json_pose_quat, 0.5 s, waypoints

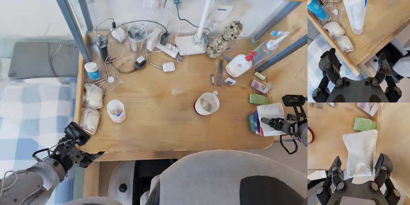R 252 -417 109, 46 0 -89, 0 -100 0, 104. L 175 318 137, 54 -45 -71, -64 -77 0, 112. Camera 139 182 834, 24 -12 -96, -3 -99 12
{"right": {"position": [0.252, -0.417, 0.109], "rotation": [0.001, -0.972, -0.002, -0.236], "gripper": 0.104}, "left": {"position": [0.175, 0.318, 0.137], "rotation": [0.129, 0.870, -0.314, 0.358], "gripper": 0.112}}

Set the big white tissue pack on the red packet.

{"right": {"position": [0.251, -0.416, 0.131], "rotation": [0.001, -0.972, -0.002, -0.234], "gripper": 0.105}, "left": {"rotation": [0.128, 0.870, -0.315, 0.358], "gripper": 0.113}}
